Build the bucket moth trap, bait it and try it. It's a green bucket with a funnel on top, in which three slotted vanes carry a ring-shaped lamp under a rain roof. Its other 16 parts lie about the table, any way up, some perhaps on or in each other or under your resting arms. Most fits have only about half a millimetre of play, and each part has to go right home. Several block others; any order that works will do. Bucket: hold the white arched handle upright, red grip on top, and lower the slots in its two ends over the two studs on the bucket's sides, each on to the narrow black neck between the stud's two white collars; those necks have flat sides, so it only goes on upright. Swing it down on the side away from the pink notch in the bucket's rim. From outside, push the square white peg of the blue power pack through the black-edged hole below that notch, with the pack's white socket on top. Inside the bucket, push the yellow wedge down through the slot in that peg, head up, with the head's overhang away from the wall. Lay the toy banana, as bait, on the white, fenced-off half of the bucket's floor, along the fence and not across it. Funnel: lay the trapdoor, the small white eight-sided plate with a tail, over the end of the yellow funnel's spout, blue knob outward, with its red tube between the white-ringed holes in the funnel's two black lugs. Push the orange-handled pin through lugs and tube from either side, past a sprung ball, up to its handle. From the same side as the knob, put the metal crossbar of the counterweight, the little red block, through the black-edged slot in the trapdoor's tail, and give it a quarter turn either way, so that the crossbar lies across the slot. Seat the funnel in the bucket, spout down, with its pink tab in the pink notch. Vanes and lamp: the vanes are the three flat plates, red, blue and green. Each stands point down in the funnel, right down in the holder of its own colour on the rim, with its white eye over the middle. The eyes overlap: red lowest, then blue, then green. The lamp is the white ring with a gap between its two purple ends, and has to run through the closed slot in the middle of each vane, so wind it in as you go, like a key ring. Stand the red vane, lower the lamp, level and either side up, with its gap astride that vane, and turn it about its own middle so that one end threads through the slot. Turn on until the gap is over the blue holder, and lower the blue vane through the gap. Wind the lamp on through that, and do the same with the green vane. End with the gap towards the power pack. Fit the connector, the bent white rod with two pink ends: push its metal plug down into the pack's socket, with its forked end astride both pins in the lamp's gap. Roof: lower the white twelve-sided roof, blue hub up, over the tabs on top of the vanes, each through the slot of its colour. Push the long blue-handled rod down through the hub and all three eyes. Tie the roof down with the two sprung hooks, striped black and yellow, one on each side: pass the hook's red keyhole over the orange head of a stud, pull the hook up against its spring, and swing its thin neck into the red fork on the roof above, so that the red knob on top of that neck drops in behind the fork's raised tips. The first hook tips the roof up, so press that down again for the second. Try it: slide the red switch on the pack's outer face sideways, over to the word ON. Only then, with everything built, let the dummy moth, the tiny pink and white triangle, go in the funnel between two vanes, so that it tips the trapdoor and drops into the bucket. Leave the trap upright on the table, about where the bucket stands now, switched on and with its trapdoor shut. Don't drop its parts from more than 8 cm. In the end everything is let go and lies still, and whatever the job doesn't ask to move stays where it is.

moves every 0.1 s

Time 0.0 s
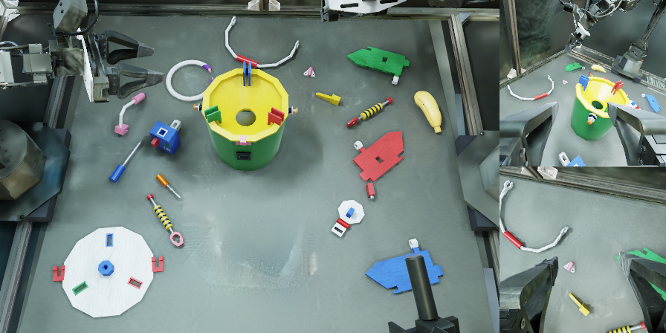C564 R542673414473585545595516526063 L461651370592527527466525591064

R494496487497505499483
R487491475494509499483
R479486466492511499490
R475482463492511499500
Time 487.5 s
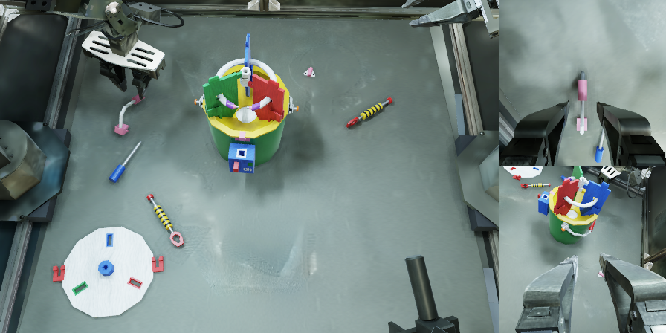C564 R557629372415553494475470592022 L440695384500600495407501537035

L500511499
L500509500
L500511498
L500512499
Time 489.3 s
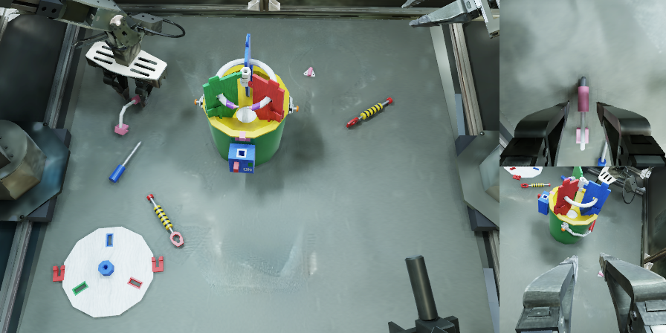C564 R557629373415553494475470592022 L439701384499600495407501537028

L500500500500500501464
L500500500500501501479
L501499500500500500487
L501499500500501500487
L501500500500501500487
L502499500
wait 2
L502499501
hold
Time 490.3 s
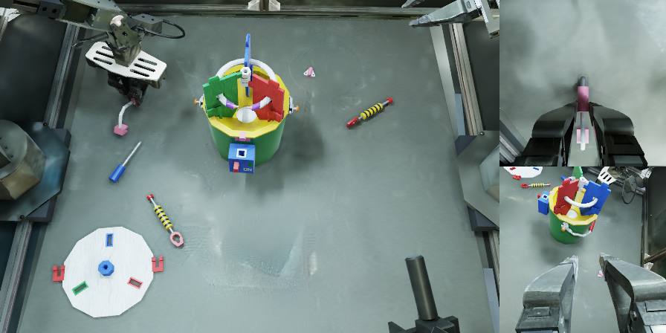C564 R557629373415553494475470592022 L439701384498600494407500537013

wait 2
L501485501
L502470500
L502472501
L503469500501502500490
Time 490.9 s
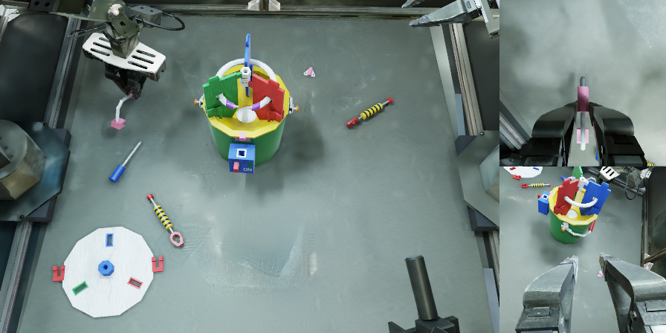C564 R557629373415553494475470592022 L440694383497600494407500538013

L504464499501505502490
L506456498502507503490
L504468498502505502490
L505469497502507503490
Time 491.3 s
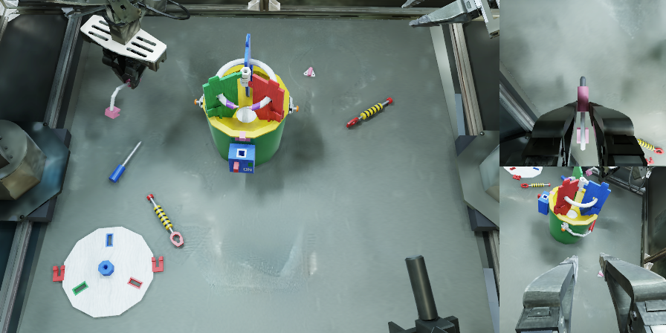C564 R557629373415553494475470592022 L441683382493600495411496545013

L508464496502510504490
L509461495503511505490
L511463493503514507490
L513464492503517508490
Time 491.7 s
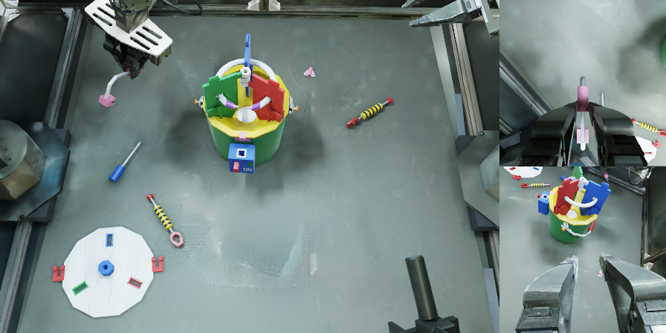C564 R557629373415553494475470592022 L444671380485599498419489558013

L513468491504519509490
L514473490504519510490
L514476490503519510490
L514479491503519511490
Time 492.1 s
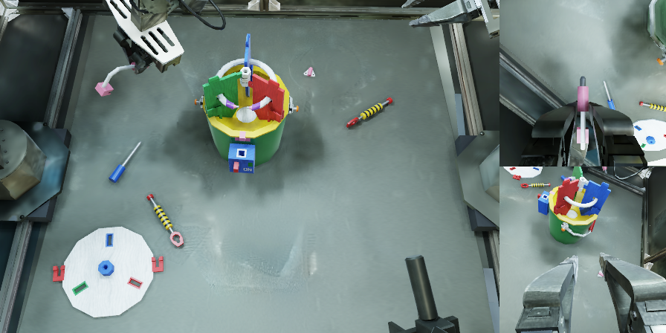C564 R557629373415553494475470592022 L449662375474596507438478575013

L514480492503519510490
L514481492504519510490
L515481492504519510490
L514481490504519510490
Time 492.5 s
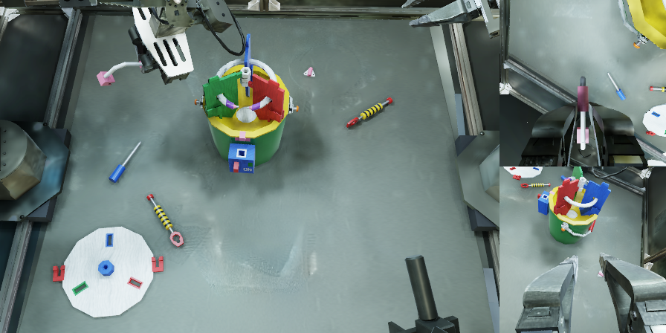C564 R557629373415553494475470592022 L454656372465592518462469587013

L514481491504519510490
L514480491504519510490
L514481492504518510490
L514480492504518509490
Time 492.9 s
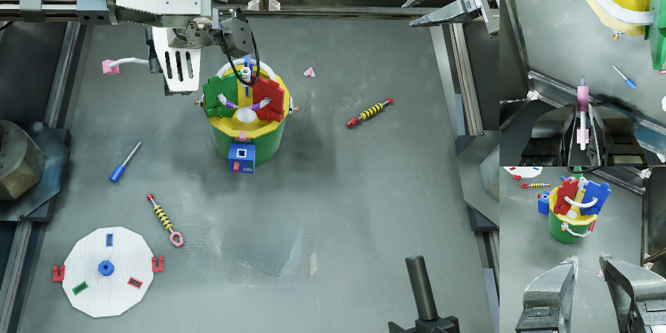C564 R557629373415553494475470592022 L459650368459586530490463592013

L515480492504518509490
L515480491504519509490
L514480491504518510490
L514480491504518510490
